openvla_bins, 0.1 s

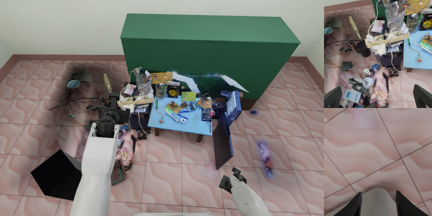R 382 469 957, 6 49 87, 84 45 -31, 43. L -219 13 780, -7 -28 96, 99 12 11, 89. Base. Camera 1149, -1 -57 -82

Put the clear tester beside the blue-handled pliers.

128 128 128 128 128 128 122 128 128 128 128 128 128 252 132 128 128
